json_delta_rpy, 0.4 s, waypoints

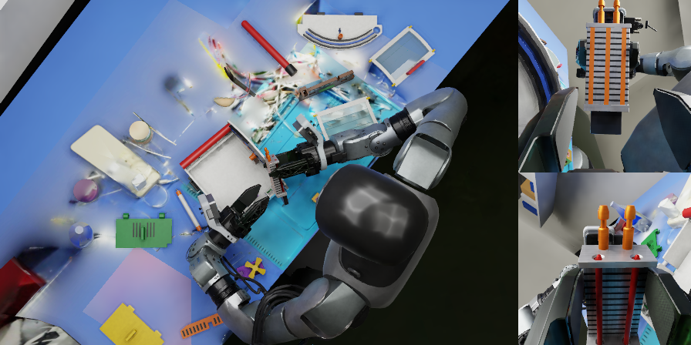R 217 -24 151, 63 77 6, 48 -32 -82, 38. L 208 28 135, -20 -95 24, -51 31 81, 54. Camera 130 154 1206, 10 -15 -98, -84 -55 0

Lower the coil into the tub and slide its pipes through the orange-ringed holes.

{"right": {"position": {"x": 0.1, "y": -0.2, "z": 0.1}, "grip": 0.00}, "left": {"position": {"x": 5.0, "y": -6.0, "z": -4.8}, "rotation": {"roll": -1.0, "pitch": -0.7, "yaw": -2.0}}}
